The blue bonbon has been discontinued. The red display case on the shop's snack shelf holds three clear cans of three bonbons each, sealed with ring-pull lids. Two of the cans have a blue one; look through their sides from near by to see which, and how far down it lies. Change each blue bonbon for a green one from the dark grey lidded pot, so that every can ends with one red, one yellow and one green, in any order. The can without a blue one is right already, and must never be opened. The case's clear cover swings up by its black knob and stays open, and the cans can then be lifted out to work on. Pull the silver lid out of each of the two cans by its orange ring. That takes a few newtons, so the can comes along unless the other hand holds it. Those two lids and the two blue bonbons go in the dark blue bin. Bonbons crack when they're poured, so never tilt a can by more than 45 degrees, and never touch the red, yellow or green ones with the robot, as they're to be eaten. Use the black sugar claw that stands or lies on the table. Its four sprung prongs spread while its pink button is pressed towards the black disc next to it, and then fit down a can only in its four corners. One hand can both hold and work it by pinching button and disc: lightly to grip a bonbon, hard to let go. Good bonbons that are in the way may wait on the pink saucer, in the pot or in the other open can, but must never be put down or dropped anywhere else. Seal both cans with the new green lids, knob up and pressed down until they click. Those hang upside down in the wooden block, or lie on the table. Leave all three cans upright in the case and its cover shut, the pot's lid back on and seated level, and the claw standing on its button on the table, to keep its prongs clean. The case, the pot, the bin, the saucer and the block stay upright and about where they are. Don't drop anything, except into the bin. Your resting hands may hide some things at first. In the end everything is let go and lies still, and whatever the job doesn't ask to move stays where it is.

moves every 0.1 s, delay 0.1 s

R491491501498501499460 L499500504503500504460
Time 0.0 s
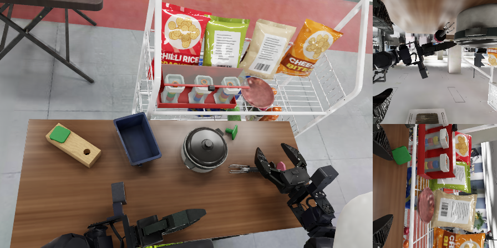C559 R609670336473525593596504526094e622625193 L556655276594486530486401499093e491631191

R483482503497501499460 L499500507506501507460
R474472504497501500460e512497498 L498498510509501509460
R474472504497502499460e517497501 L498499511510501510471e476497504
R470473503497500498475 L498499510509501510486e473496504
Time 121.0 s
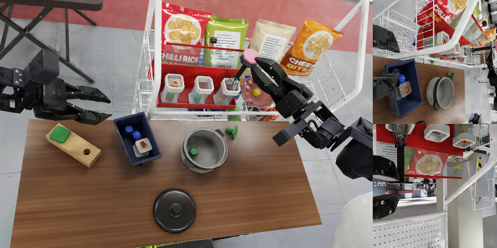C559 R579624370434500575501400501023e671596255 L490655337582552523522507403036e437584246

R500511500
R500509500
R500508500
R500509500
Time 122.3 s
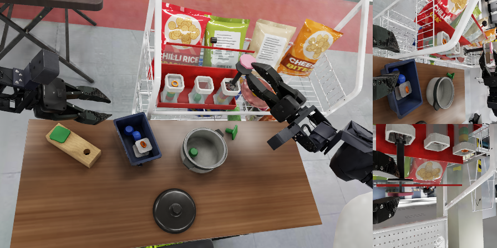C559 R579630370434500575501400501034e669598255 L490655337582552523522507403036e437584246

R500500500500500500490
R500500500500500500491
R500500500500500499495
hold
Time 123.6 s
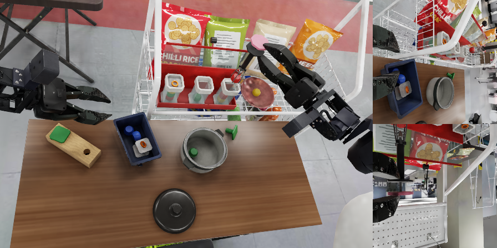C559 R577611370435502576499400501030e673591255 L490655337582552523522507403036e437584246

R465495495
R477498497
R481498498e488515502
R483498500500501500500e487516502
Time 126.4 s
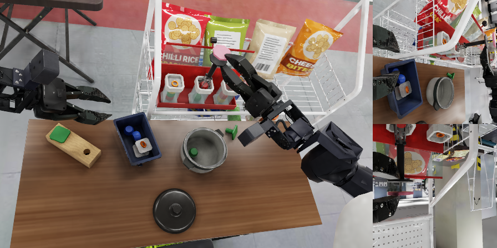C559 R557624368436500577501400501030e660607258 L490655337582552523522507403036e437584246

R500516500
R500512500
R500510500
R500509500
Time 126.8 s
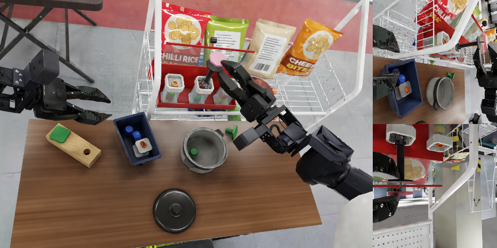C559 R557631368436500576500400501030e658609258 L490655337582552523522507403036e437584246

R499508500
R499508499
R500508499
R500505500
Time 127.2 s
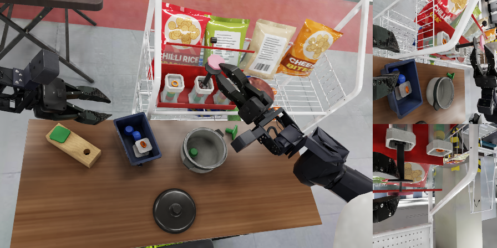C559 R557634368436500577500400501030e657610258 L490655337582552523522507403036e437584246

R500502500
hold
hold
R500500500501499500483
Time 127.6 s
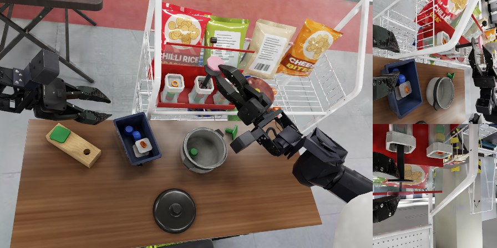C559 R557635368436501577500400501030e657610258 L490655337582552523522507403036e437584246

R500500500501499500483
R501500501500500500485
R500499501500500500490
R500499501500500500490
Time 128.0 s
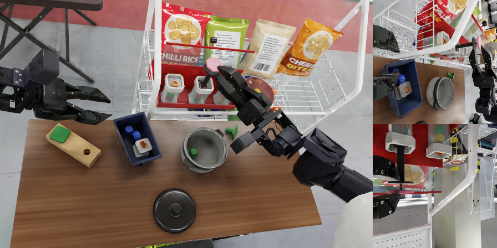C559 R557635368435500576501400500023e657610258 L490655337582552523522507403036e437584246

R501499501500500500490
R501490501
R501480501
R501465502
R501457502
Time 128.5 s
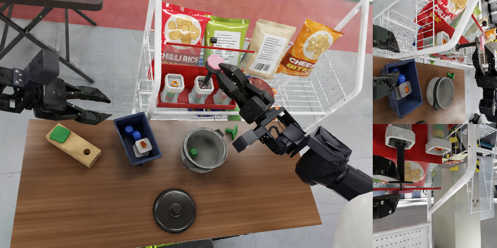C559 R557632368435501576500400501023e658609258 L490655337582552523522507403036e437584246

R500451501
R500449501
R500464489
R500479477
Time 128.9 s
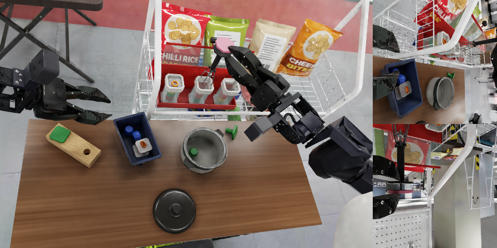C559 R557613367435500576500400501023e663605258 L490655337582552523522507403036e437584246

R497500468
R497506466e508503480
R497509465e507504479
R498510465
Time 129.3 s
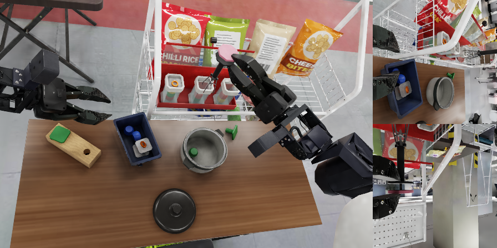C559 R556611357435499576500400500023e666604254 L490655337582552523522507403036e437584246

R499508466
R498510465
R497510465
R497510465
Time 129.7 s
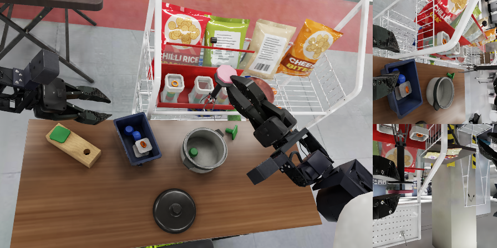C559 R555615342435499576501400500023e669604246 L490655337582552523522507403036e437584246

R497510465499499500490
R498509467
R499507479
R499506482
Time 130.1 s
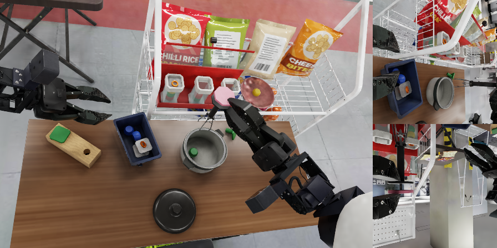C559 R554618329434500575500400500023e671604240 L490655337582552523522507403036e437584246

R500504483
R499506481
R499505485
R500503492
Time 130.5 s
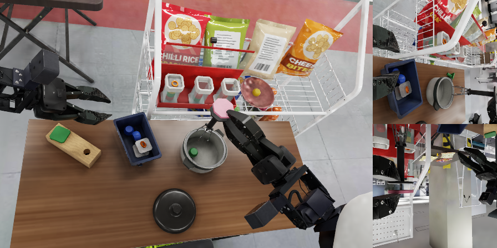C559 R553619324434500575501400500023e671604237 L490655337582552523522507403036e437584246

R500505497
R501506499
R500509498
R500508498
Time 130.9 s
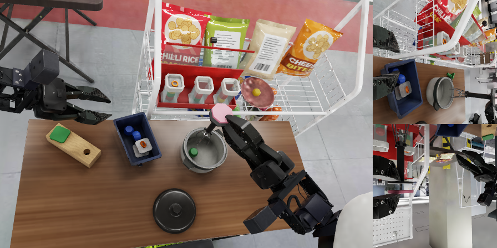C559 R553621321434500576501400500023e671604236 L490655337582552523522507403036e437584246

R500508498
R500508498
R500506498
R500503499
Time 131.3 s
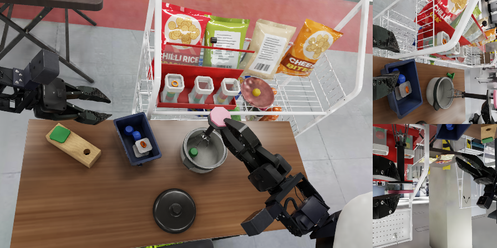C559 R553624321435500576501400500023e671605236 L490655337582552523522507403036e437584246

hold
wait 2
R500503500500498500490
R500505500500496500490
R502512502
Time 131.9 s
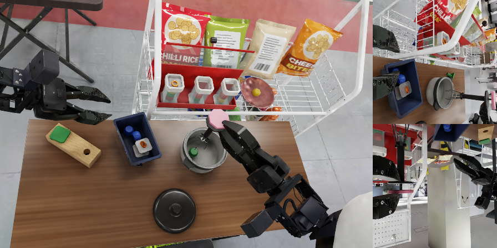C559 R553625320433500574501400501023e671605236 L490655337582552523522507403036e437584246

R502517503
R501524502
R500523501
R501520501
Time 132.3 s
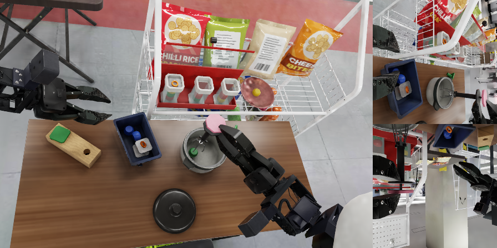C559 R553633320432500573501400500023e670605236 L490655337582552523522507403036e437584246

R500515501
R500512501
R500509501
R501508501
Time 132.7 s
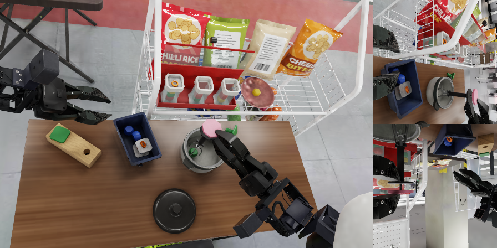C559 R553638320432500573500400500023e669607235 L490655337582552523522507403036e437584246

R500508501
R500508500
R500507500
R500506501
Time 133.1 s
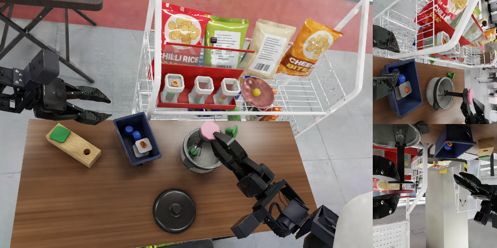C559 R553641320432500573501400500023e668608235 L490655337582552523522507403036e437584246

R500503501
hold
hold
hold
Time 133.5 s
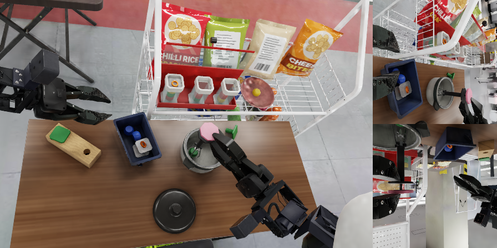C559 R553643320432500573500400500023e667609235 L490655337582552523522507403036e437584246

R500499501500500500514
hold
hold
R500500500500500500494
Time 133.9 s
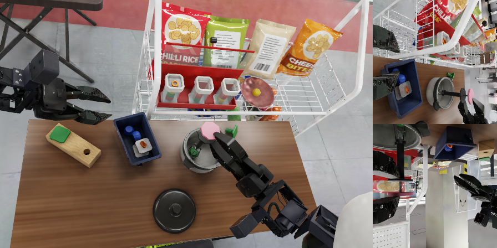C559 R553643320432500573500400500033e667609235 L490655337582552523522507403036e437584246

R500500500500500500490
R500500500500500500491
R500500500500500500495
hold
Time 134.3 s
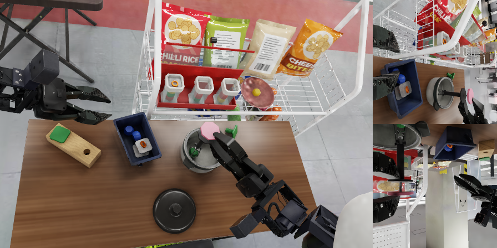C559 R553643320432500573500400500030e667609235 L490655337582552523522507403036e437584246

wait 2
R500486500
R500471500
R501451501
R501441500
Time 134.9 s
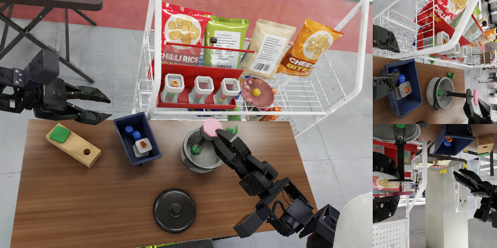C559 R553638320432500573500400501030e669607235 L490655337582552523522507403036e437584246

R505451510
R510468521
R515482529
R515486531
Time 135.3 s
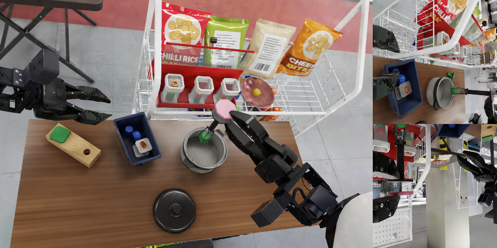C559 R556620325432501573501400502030e674599239 L490655337582552523522507403036e437584246

R517490532
R517490533
R517490533
R517490533
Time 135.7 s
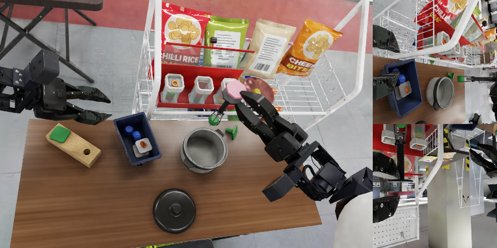C559 R561617336431501573501400502030e676594243 L490655337582552523522507403036e437584246

R518490533e500496505
R518490533e499498505
R518491533
R517491533
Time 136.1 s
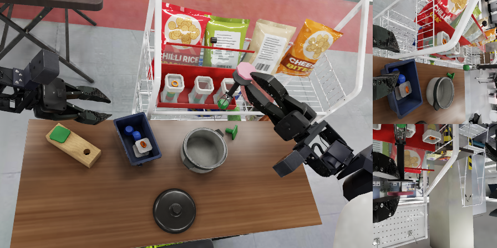C559 R568614349431500573501400501030e677592246 L490655337582552523522507403036e437584246

R517490533
R517491532
R511494521500501500507
R509495517
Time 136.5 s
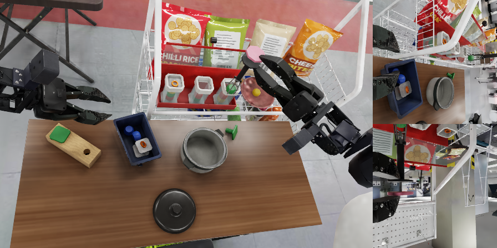C559 R574611361432500573501400501030e676591250 L490655337582552523522507403036e437584246

R508496516
R510495518
R508495515
R505497509
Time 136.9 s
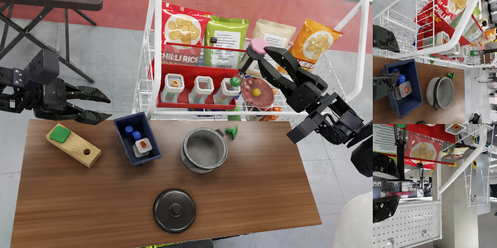C559 R577610366432500573501400501030e675591252 L490655337582552523522507403036e437584246

R503501506
R502505504
R502507503
R502507503
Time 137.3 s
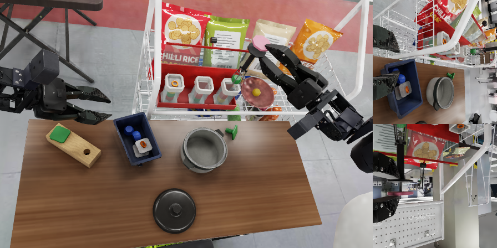C559 R578610369432500573501400501030e674592253 L490655337582552523522507403036e437584246

R501507503
R501506503
R501503502
hold
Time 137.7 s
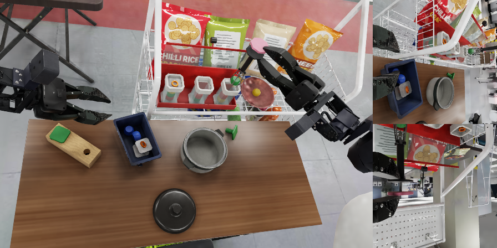C559 R579613370432500573501400501030e673594253 L490655337582552523522507403036e437584246

hold
hold
R500502501501501500500
R499504501501503500500
R500512501
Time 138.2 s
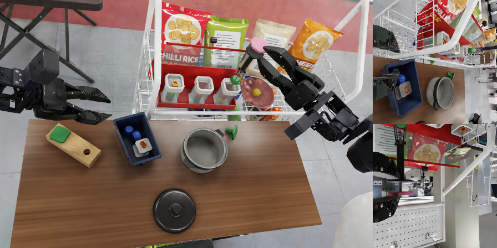C559 R579613370433500574501400500030e673594253 L490655337582552523522507403036e437584246

R498518499
R500523500
R500523499
R501520499
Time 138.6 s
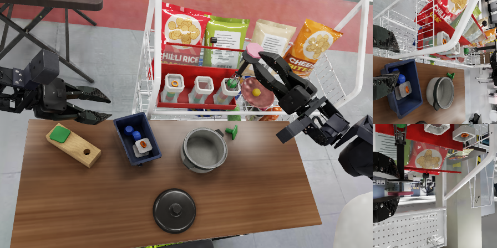C559 R579620370434499575501400500030e671597253 L490655337582552523522507403036e437584246

R501516500
R501513500
R500510500
R500509500
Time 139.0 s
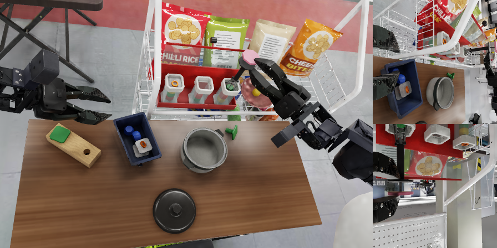C559 R579626370434500575501400500030e669600253 L490655337582552523522507403036e437584246

R500508500
R500508500
R500508500
R500505500
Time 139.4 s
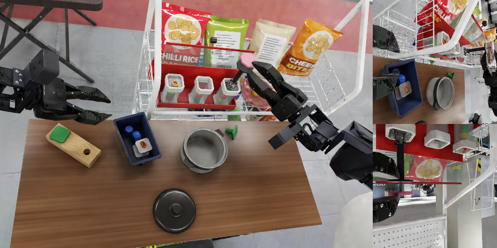C559 R579629370434500575501400500030e668601253 L490655337582552523522507403036e437584246

R500502500
hold
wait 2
R500500500500500500490
hold
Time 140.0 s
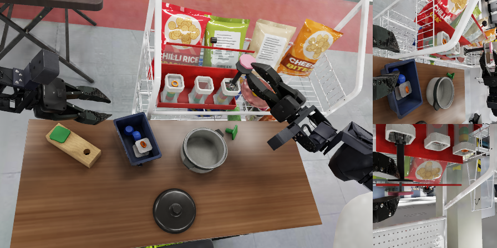C559 R579630370434500575501400500029e668601253 L490655337582552523522507403036e437584246

R500500500500500500484
R500500500500500500486
R500500500500500500489
R500500500500500500490
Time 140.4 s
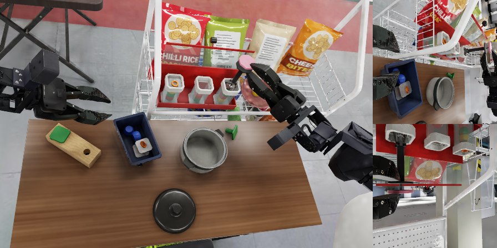C559 R579630370434500575501400500023e668601253 L490655337582552523522507403036e437584246

R500500500500500500490
R500500500500500500490
R500487500
R500474500
R501456501
R500447500
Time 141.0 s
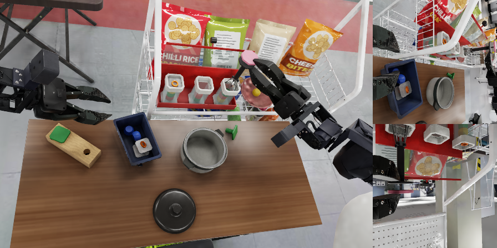C559 R579623370434500575501400501023e670598253 L490655337582552523522507403036e437584246

R511458503500501500490
R522474507501502500490
R530494511500504499490
R533503512500505500490
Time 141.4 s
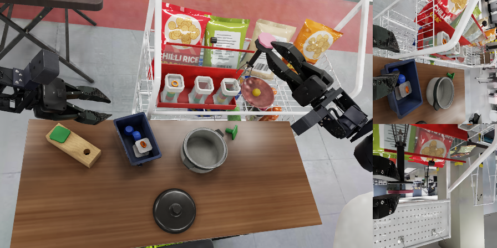C559 R583609372435500576501400500023e675591253 L490655337582552523522507403036e437584246

R533510512499505500490
R533514512499504499490
R531517511500504500490
R531520511500504500490e498508496
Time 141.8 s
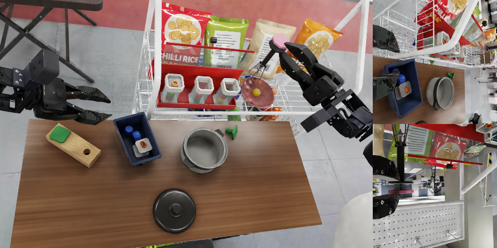C559 R597612377440499580501400500023e676589252 L490655337582552523522507403036e437584246

R528524509499504500490
R527523509499504500490
R517515506
R513514505499502499490
